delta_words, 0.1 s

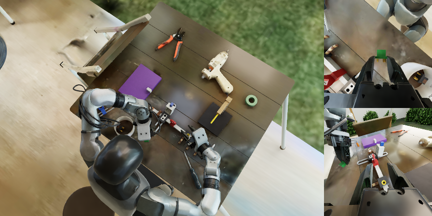R 92 1150 257, -55 34 76, 83 15 53, 32. L -79 1194 236, 6 86 -50, -100 2 -9, 27. Camera 1237, -1 96 29, 100 1 0

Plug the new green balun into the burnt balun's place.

R left 15 up 38 away 34 tipaway 8 cw 6 tipleft 6 close 1 L right 21 up 15 away 24 tipaway 4 ccw 1 tipright 10 close 27
